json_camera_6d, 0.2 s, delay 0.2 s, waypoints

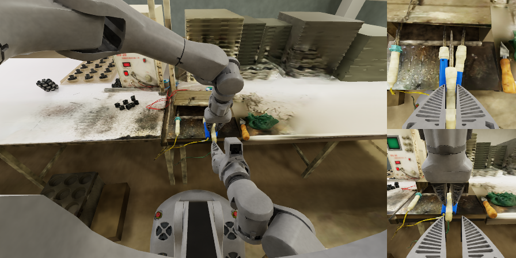R 106 61 632, -4 -33 94, 100 -3 3, 35. L 91 0 731, -2 44 90, 100 -1 3, 22. Camera 544, 0 -75 -67
{"right": {"position": [0.106, 0.061, 0.632], "rotation": [-0.020, -0.942, -0.335, 0.999, -0.033, 0.032], "gripper": 0.035}, "left": {"position": [0.091, 0.000, 0.731], "rotation": [-0.023, -0.896, 0.443, 1.000, -0.013, 0.025], "gripper": 0.022}}

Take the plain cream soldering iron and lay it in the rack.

{"right": {"position": [0.107, 0.061, 0.632], "rotation": [-0.020, -0.942, -0.334, 0.999, -0.032, 0.033], "gripper": 0.035}, "left": {"position": [0.103, 0.001, 0.728], "rotation": [-0.025, -0.894, 0.447, 1.000, -0.016, 0.024], "gripper": 0.000}}
